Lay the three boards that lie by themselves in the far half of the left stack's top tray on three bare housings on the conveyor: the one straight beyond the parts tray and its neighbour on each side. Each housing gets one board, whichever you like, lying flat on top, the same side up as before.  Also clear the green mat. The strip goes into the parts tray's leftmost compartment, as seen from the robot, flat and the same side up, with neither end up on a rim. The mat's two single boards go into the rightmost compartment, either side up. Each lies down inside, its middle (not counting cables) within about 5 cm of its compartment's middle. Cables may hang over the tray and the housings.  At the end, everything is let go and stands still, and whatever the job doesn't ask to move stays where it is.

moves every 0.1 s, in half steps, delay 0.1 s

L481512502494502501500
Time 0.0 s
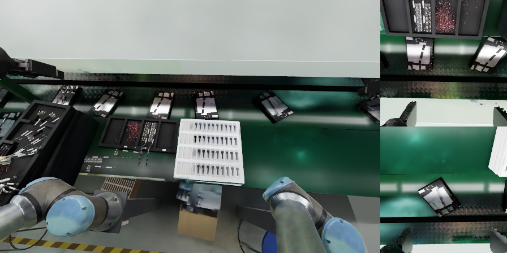C564 R625587317503589546400499507088 L392580335504586551400500508087

L462524505490502503500
L429546509480506505490
L413558513476506505490
L391572517468508507483
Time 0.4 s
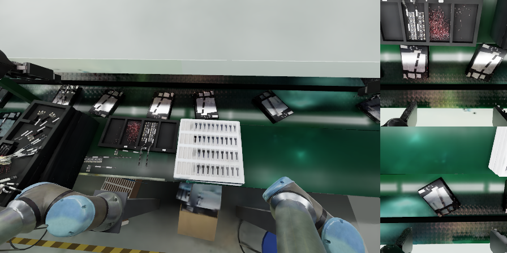C564 R625587317503589546400499507088 L383586336503590544401498510081

L384574518467510505492
L380578517465512506485
L379578516465510506492
L382576517465510506486
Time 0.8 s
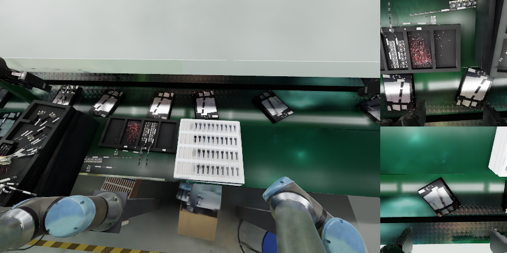C564 R625587317503589546400499507088 L362600339502597523402498517065

L383574516467510505493
L402562513472508502490
L421552511479506501495
L457528507489504501500
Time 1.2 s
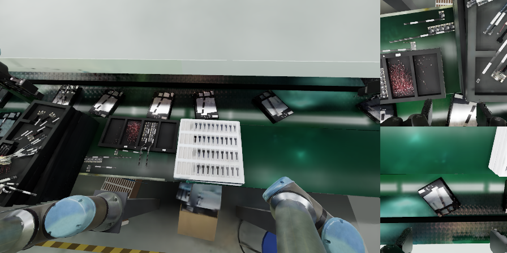C564 R625587317503589546400499507088 L342613341500600504403499523052

L482512504
hold
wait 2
L486510507500506500500
L470522512498512501500
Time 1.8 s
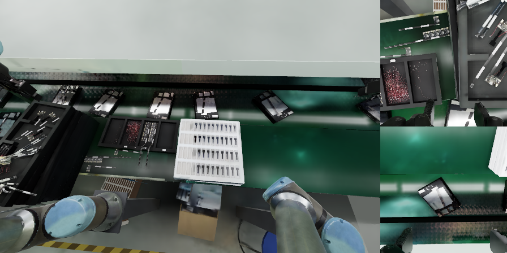C564 R625587317503589546400499507088 L338615342500600500403500525049

L445546520499524503500
L430560525499532503500
L418582528499542503500
L415594527497544504500
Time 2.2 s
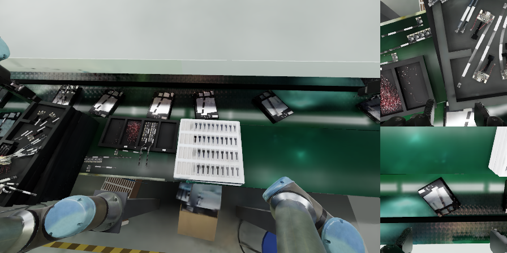C564 R625587317503589546400499507088 L328624346499600500408499540049

L424598521497544504500
L434598514497540504500
L455580508497530504500
L469564504499522503500
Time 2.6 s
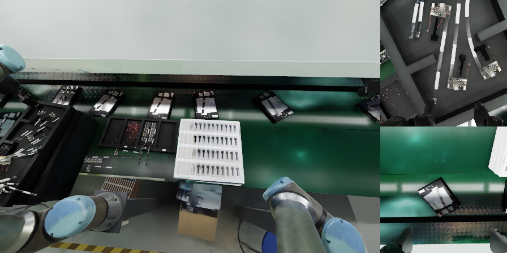C564 R625587317503589546400499507088 L315641350496600500422497563049

L487534500498512501500
L495516498
hold
hold
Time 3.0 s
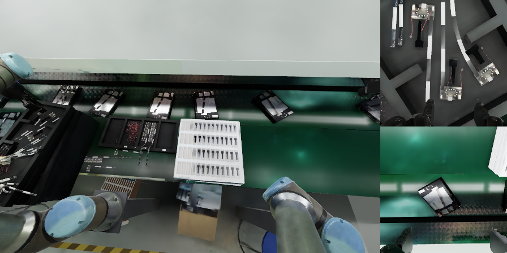C564 R625587317503589546400499507088 L312647350495600499427497569049

hold
L498518501
L497536499
L496558497
L496568495
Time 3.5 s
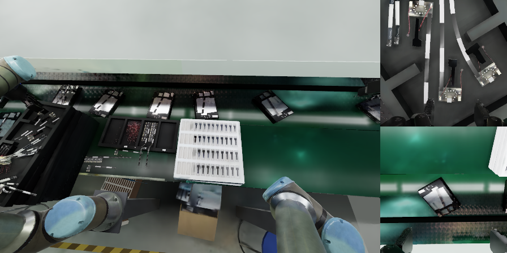C564 R625587317503589546400499507088 L312650350495600499428497569049

L496558497
L498542496
L499524498
L498518496
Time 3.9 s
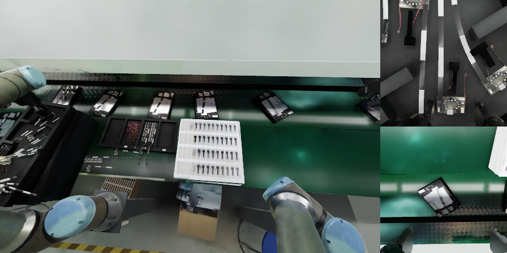C564 R625587317503589546400499507088 L312660350495600499428497569049

L499510498
L499506498
hold
hold
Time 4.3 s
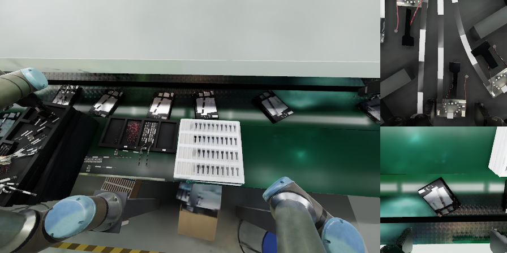C564 R625587317503589546400499507088 L311661350495600499428497569049

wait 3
L501502497
L501502497500500500474
L499502498500500500474
L500498500500500500477
L500498500500500500491
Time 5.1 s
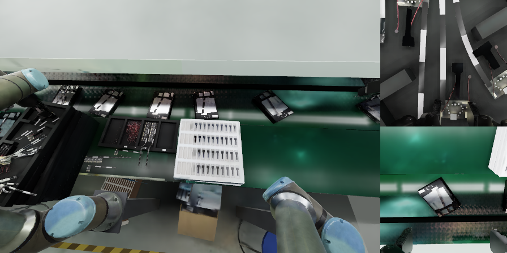C564 R625587317503589546400499507088 L311662349495600499428497569033

L500498500500500500491
L501498502500500500491
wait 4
L500482500
L500466500
L507424501
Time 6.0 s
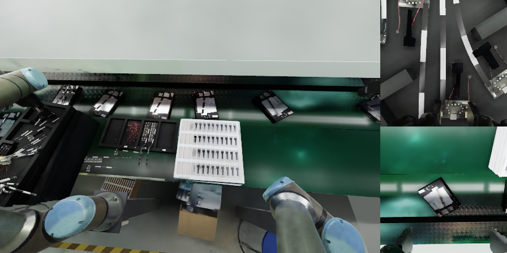C564 R625587317503589546400499507088 L311660349496600499428498569033

L513398500
L521364499
L525358497
L526368499
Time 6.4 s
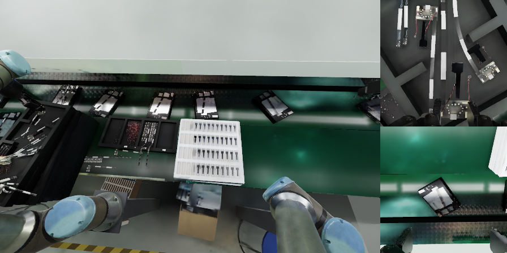C564 R625587317503589546400499507088 L314640349496600499427498569033

L521388499
L513438498
L504474500
hold
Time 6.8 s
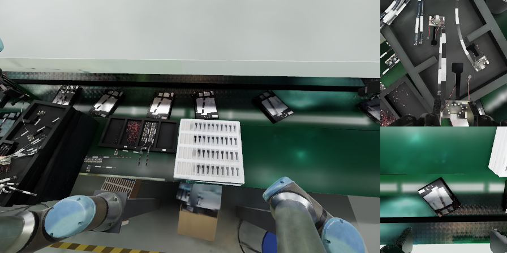C564 R625587317503589546400499507088 L318623349495600499428497569033

hold
hold
hold
hold
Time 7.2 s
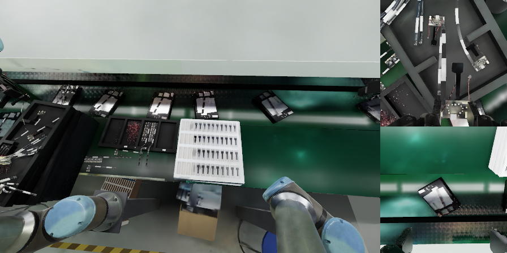C564 R625587317503589546400499507088 L318623349495600499428497569033

hold
hold
hold
hold
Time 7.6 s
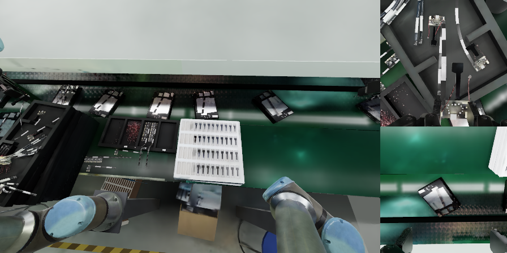C564 R625587317503589546400499507088 L318623349495600499428497569033

hold
hold
hold
hold
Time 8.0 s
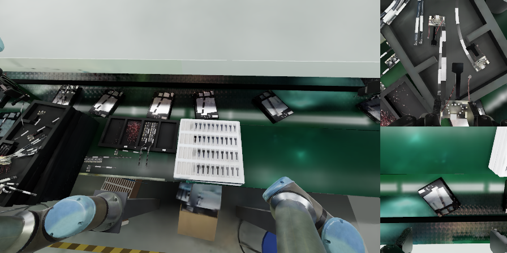C564 R625587317503589546400499507088 L318623349495600499428498569033

hold
hold
hold
hold
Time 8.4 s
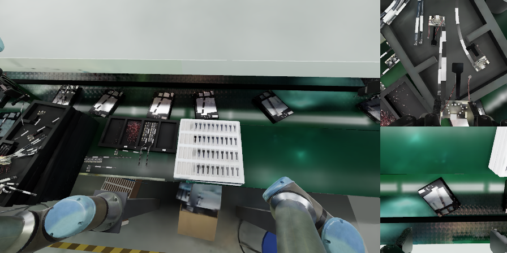C564 R625587317503589546400499507088 L318623349495600499428498569033

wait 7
L524498500502502499490
L547498500504506498490
L589494500507514497490
L611492500509522496490
L639494503512530497490
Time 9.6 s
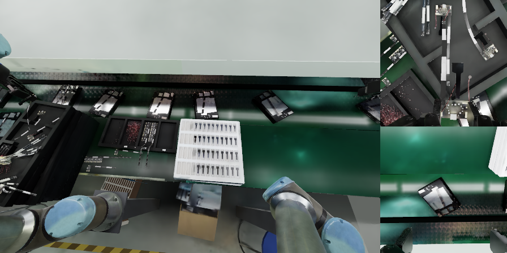C564 R625587317503589546400499507088 L328623349497600501431497573033

L646498504513534498490
L649506506515538499490
L647510507515542499490
L647520510514546502490
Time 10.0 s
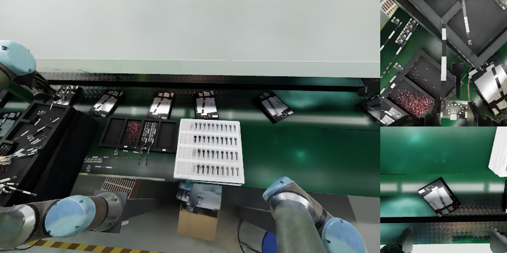C564 R625587317503589546400499507088 L355624350499599510449491586033

L647526512515548504490
L645536515517554507490
L641542517519560511490
L636552521521574516490
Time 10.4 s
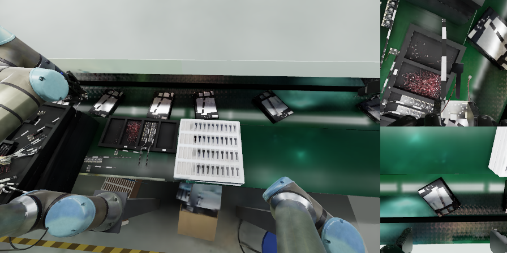C564 R625587317503589546400499507088 L382629353501598520479481596033

L635556522523582520490
L629564525523590525490
L626570526525592528490
L622580528525592534490
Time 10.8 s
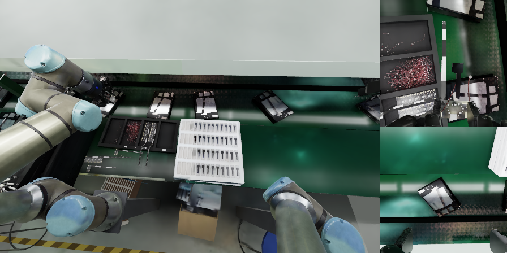C564 R625587317503589546400499507088 L406640357502594533533468589033

L620584529524592537490
L621582531523586540490
L620580534521580539490
L623576534519566535490
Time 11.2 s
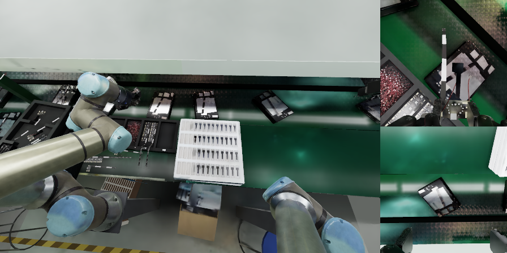C564 R625587317503589546400499507088 L429655363503589546582471549033

L623576534515558532490
L627570535512544525490
L629566538510536522490
L632562539509528518490
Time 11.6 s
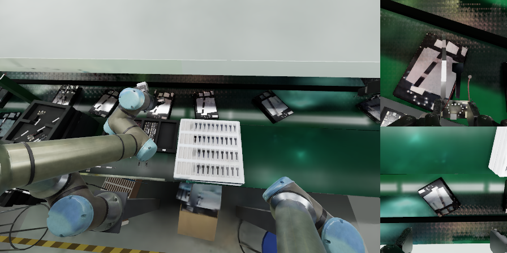C564 R625587317503589546400499507088 L452669369504585553598486515033

L632560539507528519490
L635554542506526517490
L636550544505524515490
L637546545506520513490
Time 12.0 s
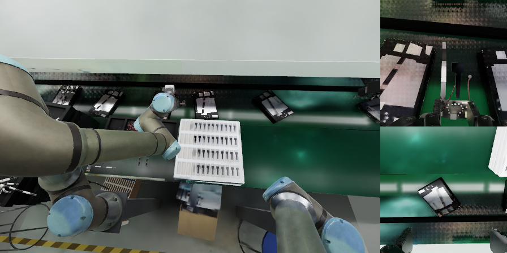C564 R625587317503589546400499507088 L476680376504583556600497497033

L636546544506518513490
L634546545504514509490
L633546543502512508490
L615546536500506504490
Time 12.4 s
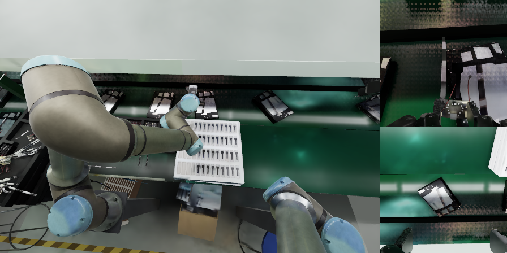C564 R625587317503589546400499507088 L501689385504581558599505487033

L598548529
L564554518487500502490
L545560510474500501490
L518564500459500502490
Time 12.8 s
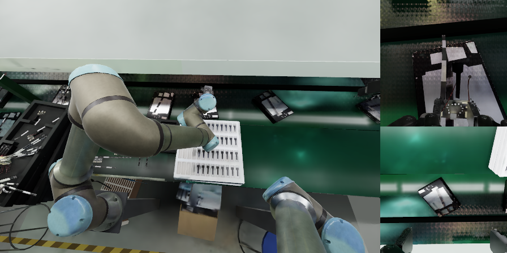C564 R625587317503589546400499507088 L518698389503584555599506484033

L507566497453500503490
L499560494443500505490
L500554491436500504490
L499538494444500503490
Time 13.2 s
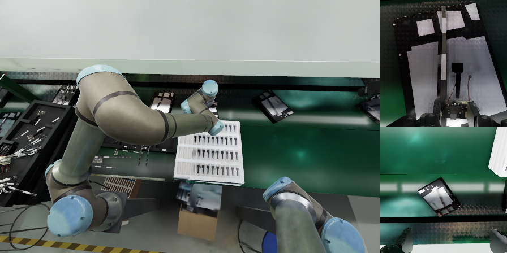C564 R625587317503589546400499507088 L519710388501597525598503483033

L500530496454500502490
L499516498477500502490
L500506500491500500490
hold
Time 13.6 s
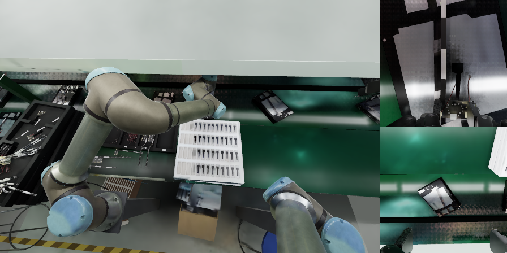C564 R625587317503589546400499507088 L519715387500600500598500483033

hold
L501494502
L501494502
L501496502
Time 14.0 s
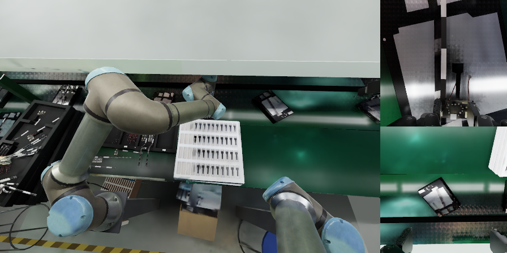C564 R625587317503589546400499507088 L519716387500600500598500482033

hold
hold
hold
L501498502500500500519
L500498500500500500519
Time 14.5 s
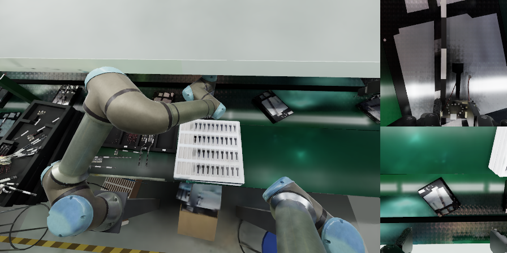C564 R625587317503589546400499507088 L519715387500600500598500482033

L495484498518500500519
L489470496537500498508
L461454479554500497500
L437448466560498496500
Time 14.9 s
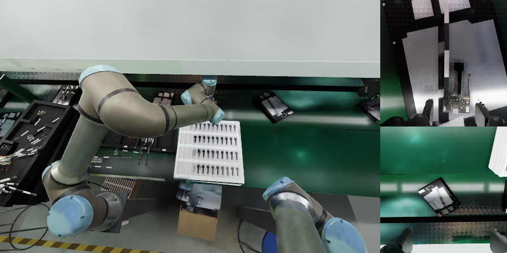C564 R625587317503589546400499507088 L517712387501599515598502482051

L402438453553496495500
L388432451544494495500
L372432455523490493500
L371436457508488494500
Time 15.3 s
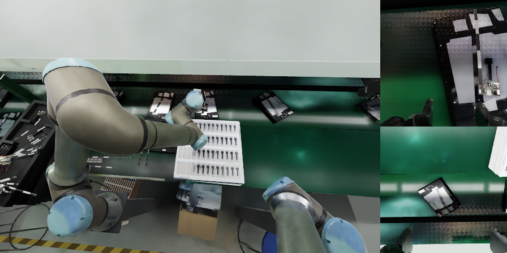C564 R625587317503589546400499507088 L500700379503589545599503486052

L366438466498484492500
L365438467496482491500
L362438471497476488500
L363440472494474487500
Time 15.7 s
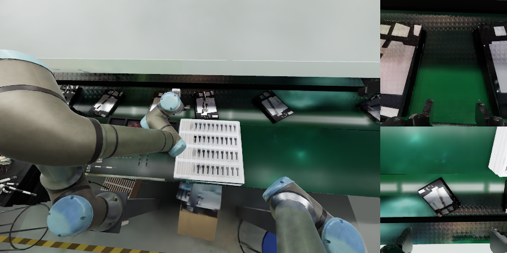C564 R625587317503589546400499507088 L475688372503589546600498497052

L363442472493470486500
L363442472493470486500
L363442472492464484500
L361444473492462484500
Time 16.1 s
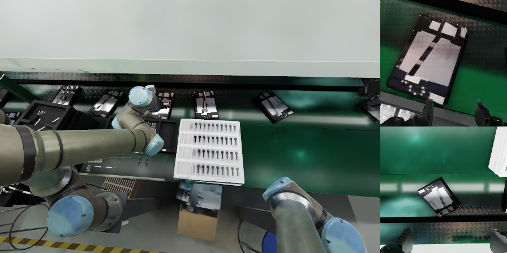C564 R625587317503589546400499507088 L450677367503590543598489516052

L361444473490458483500
L359444474488456484500
L362444475484450481500
L359444474484448481500
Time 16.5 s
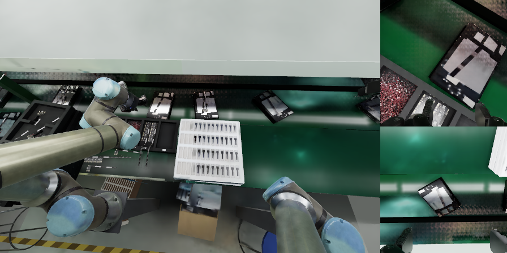C564 R625587317503589546400499507088 L424667363502593537589481542052

L361442478484444481500
L361444478482442482500
L360448480481436483500
L357452479482432484500
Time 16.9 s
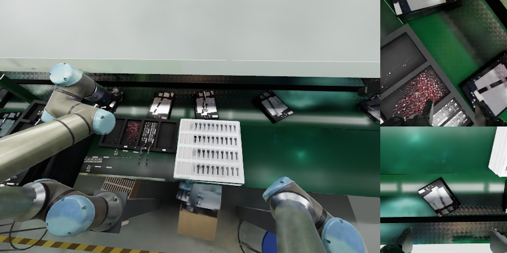C564 R625587317503589546400499507088 L398656358502596527565478573052

L354458483484428485500
L354462483484426485500
L352470487485422487500
L352474487485418487500
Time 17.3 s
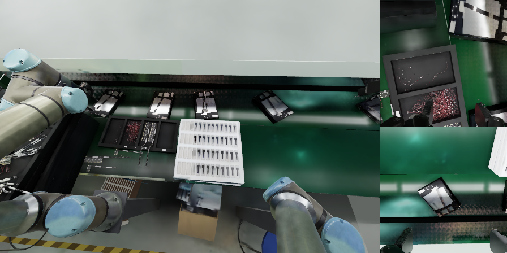C564 R625587317503589546400499507088 L371648355501598518523483596052

L349482490487414491500
L350486492487412491500
L347494495488406494500
L347496495490404494500
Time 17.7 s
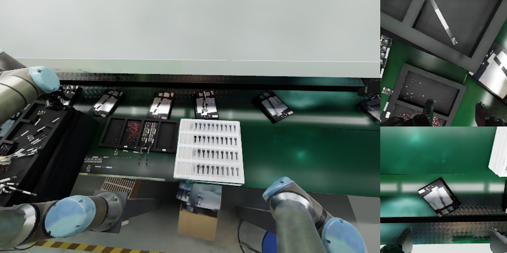C564 R625587317503589546400499507088 L343644353500600510467491594052

L348504497492400497500
L347506500490398498500
L357512502492398502500
L364512503494404501500
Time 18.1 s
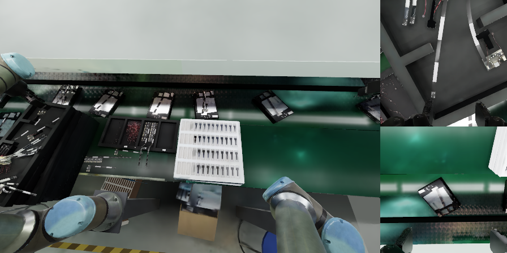C564 R625587317503589546400499507088 L315644353498600503417496556052

L398512500496426502500
L423510501496444502500
L464508499498472501500
L485506501498488501500
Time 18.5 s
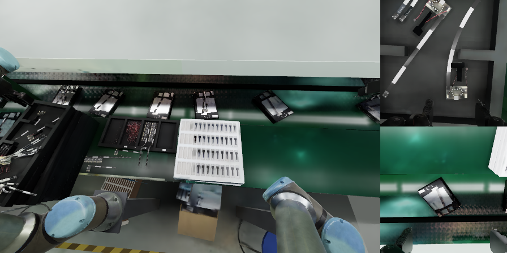C564 R625587317503589546400499507088 L297645353496600500401496514052

hold
hold
hold
hold
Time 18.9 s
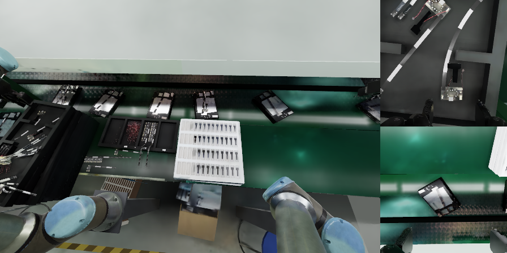C564 R625587317503589546400499507088 L296646353495600499401496511052

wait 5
L500518500
L497536499
L497558499
L496566500
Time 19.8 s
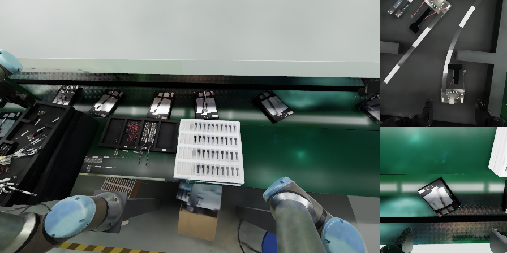C564 R625587317503589546400499507088 L296650353495600499401496511052

L497556499
L497540499
L499524498
L499518498
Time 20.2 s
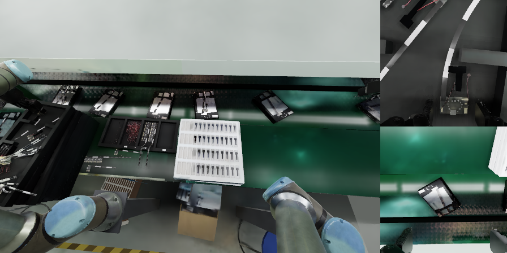C564 R625587317503589546400499507088 L296659353495600499401496511052

L499510498
L499504498
hold
hold
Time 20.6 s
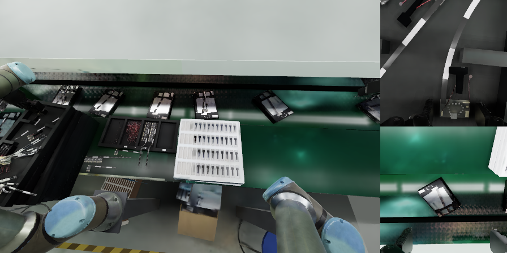C564 R625587317503589546400499507088 L296661353495600499401496511052

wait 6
L500498500502500499472
L500498500502500499472
L500498500500500500474
L500500500500500500491
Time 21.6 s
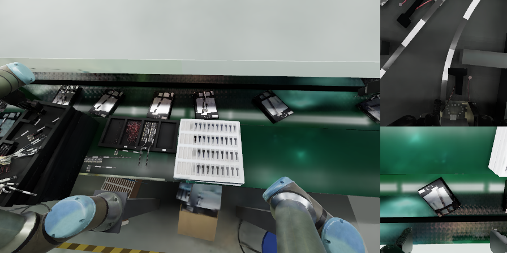C564 R625587317503589546400499507088 L296661353496600499401496511032

L498500501500500500491
L499498503500500500491
hold
hold
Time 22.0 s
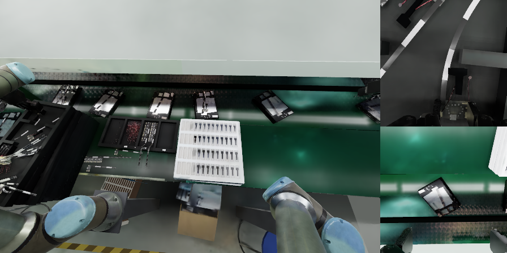C564 R625587317503589546400499507088 L296661353496600499401496511032

hold
hold
L500486500
L503468501
L507430501
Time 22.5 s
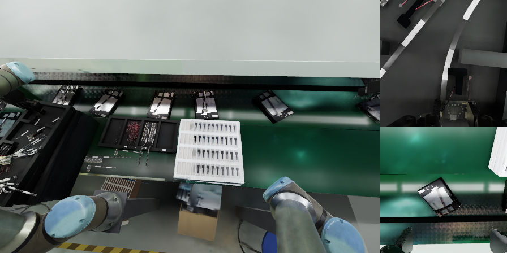C564 R625587317503589546400499507088 L296660353496600499401496511032

L512402501
L520372499
L527360496
L528370498
